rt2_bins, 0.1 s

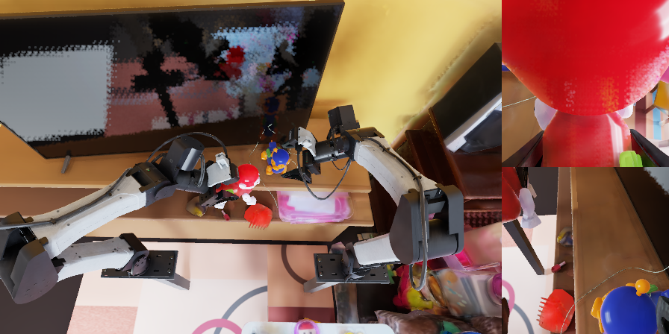R 267 -112 321, 5 84 -54, 100 -6 0, 97. L 180 40 315, 13 -76 -63, -98 -18 1, 54. Camera -128 -8 1015, 47 0 -88, 2 -100 1

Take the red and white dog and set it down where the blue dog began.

0 115 134 138 129 129 123 1 128 128 128 128 128 128 132
